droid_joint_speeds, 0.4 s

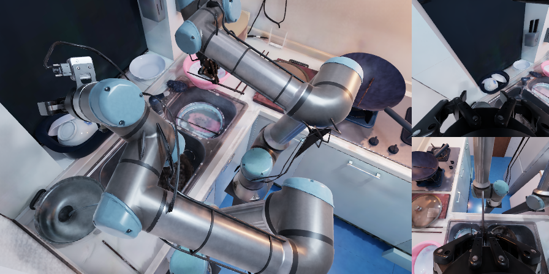R joints -86 -74 -90 -125 90 -1, 272 -331 590, -32 -2 -95, -8 100 1, 5. L joints -69 -52 -98 -69 70 -138, 393 127 813, 81 -6 -59, -33 -87 -36, 88. Camera -127 299 1315, 32 -46 -83, -82 -57 0

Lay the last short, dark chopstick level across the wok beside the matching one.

[-0.28, -0.16, 0.16, 0.00, 0.01, 0.01, 1.00, 0.00, 0.00, 0.00, 0.00, 0.00, 0.00, 0.00]
